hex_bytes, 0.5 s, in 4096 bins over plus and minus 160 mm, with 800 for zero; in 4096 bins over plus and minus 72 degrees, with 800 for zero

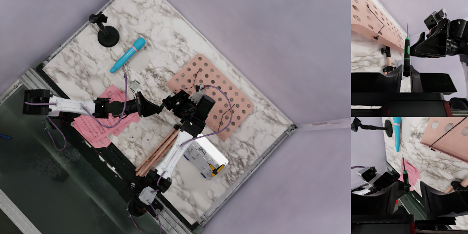R -34 1194 153, -46 64 61, 60 74 -32, 57. L -89 1207 134, 95 15 27, 24 -90 -36, 17. Camera 1408, -1 100 8, 100 1 0

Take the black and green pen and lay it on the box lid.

7EA80E8B27F480A80164F800800800800800800FFF
